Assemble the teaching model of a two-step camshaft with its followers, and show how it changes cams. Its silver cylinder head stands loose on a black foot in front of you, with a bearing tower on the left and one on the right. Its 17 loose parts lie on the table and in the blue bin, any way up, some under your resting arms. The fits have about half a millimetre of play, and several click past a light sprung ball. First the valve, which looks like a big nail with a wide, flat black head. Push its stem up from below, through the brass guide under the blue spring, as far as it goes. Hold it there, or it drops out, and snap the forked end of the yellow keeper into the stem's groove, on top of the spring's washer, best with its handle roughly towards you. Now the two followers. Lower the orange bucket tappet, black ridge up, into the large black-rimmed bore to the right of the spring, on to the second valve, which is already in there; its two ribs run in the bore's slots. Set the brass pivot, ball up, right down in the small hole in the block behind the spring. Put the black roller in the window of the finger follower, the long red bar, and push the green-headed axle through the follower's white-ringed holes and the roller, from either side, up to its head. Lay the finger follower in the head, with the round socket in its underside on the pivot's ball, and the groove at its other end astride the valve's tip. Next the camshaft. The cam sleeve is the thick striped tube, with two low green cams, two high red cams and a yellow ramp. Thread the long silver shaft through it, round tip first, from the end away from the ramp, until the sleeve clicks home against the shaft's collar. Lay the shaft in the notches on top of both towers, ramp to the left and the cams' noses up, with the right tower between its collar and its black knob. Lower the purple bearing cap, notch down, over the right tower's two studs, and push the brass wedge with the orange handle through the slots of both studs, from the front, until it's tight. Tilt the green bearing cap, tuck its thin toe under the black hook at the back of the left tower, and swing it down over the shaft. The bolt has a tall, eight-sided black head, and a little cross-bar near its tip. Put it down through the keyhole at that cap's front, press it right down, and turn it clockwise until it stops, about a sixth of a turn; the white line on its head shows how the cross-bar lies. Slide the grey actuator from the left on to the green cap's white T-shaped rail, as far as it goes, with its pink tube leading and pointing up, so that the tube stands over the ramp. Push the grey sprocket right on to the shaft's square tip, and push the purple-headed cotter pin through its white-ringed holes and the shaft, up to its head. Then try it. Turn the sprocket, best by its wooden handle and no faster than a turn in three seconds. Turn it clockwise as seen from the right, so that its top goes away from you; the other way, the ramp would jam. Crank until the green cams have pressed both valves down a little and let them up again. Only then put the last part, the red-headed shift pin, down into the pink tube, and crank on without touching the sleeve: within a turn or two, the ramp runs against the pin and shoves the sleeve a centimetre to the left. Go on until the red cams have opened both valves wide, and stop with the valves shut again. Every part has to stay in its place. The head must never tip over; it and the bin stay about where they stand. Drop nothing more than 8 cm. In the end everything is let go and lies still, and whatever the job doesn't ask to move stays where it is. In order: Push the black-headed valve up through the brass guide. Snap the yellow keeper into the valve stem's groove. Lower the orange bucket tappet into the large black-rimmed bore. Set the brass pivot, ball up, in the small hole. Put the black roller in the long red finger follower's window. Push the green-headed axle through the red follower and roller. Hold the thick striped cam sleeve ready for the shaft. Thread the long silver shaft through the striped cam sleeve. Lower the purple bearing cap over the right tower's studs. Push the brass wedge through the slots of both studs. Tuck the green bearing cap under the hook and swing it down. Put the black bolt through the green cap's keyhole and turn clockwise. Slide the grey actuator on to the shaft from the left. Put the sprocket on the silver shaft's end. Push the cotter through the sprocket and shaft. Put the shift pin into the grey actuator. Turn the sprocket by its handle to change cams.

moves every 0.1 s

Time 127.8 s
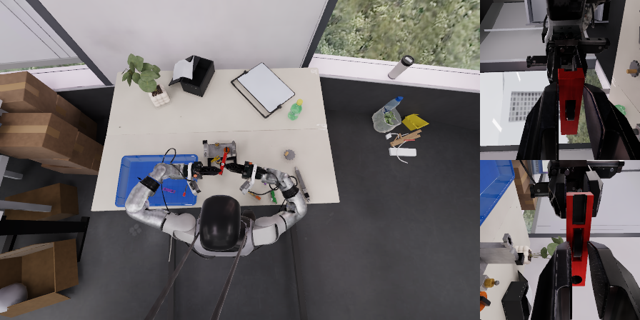C573 R489693303402498520501400499013e562716266 L486694297600499504501600501018e413690265

R502500500
R505500500
R510500498
R515501498
R519502498 L499499503
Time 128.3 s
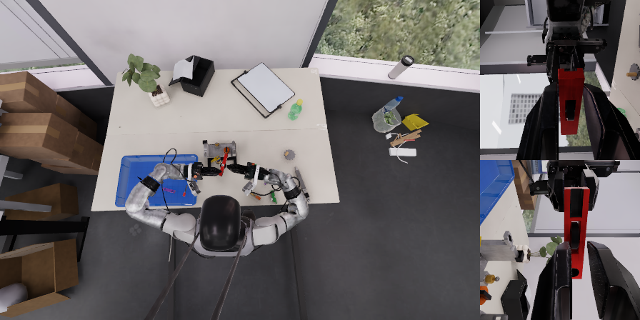C573 R492693302402498520502400499013e564715264 L486694296600499503501600501018e413690265

R520502498 L499499503
R521501497499500500522 L499499502
R521501497499500500522
R521505512491503497512
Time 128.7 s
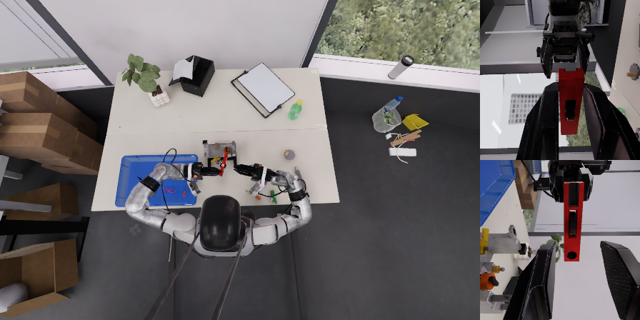C573 R499693301402498520502400500035e566713261 L486694296600499503501600501018e413690265

R521508527484506495500
R518523543472510489500
R516538553463514484500
R515555551457516479500
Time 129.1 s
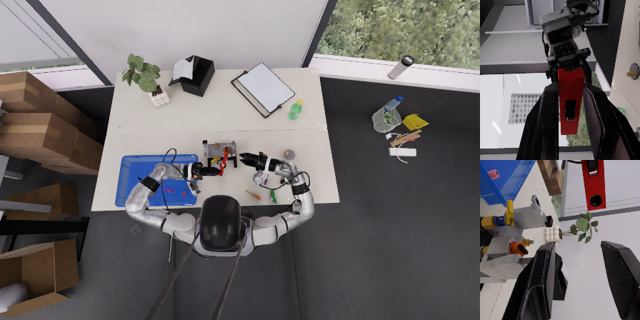C573 R504700315406519529490405529035e566708265 L486694296600499503501600501018e413690265

R516566544456516476500
R519575531457517472500
R521576522459517470500
R527576512462519468500
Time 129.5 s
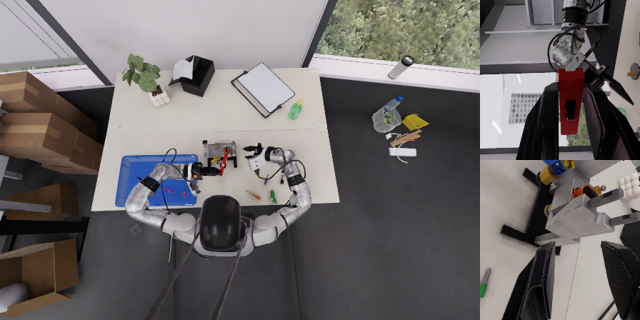C573 R509722326425560526474436573035e562704273 L486694296600499503501600501018e413690265

R530573507464519467500
R535566500467521466500
R536559496469522467500
R537547494475522470500
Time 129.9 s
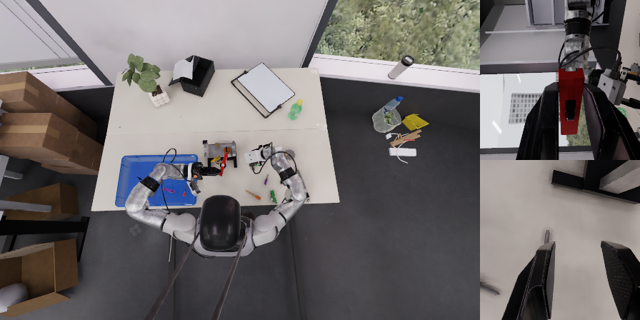C573 R518743326458590510478479595035e558703279 L486694296600499503501600501018e413690265

R533536493479521474500
R526523494486516480500
R518515495490512486500
R512507498495507492500
